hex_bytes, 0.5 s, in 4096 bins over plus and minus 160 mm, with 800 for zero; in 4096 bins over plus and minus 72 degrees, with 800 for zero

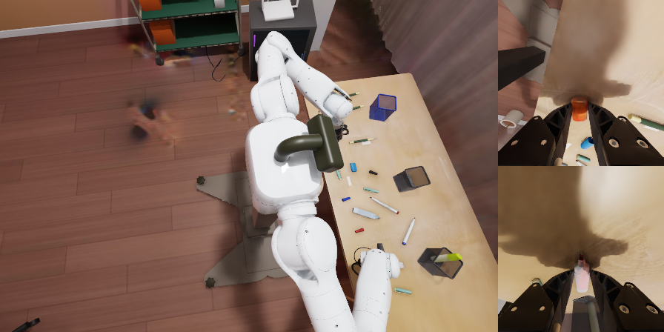R 543 1044 -47, 50 86 -4, 7 1 100, 24. L 389 1045 461, 19 94 -28, 83 0 56, 24. Camera 1060, 0 94 33, 100 0 0

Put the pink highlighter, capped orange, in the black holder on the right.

80681A7FD7F4801803FFF7FE7F280F8078027FAFFF
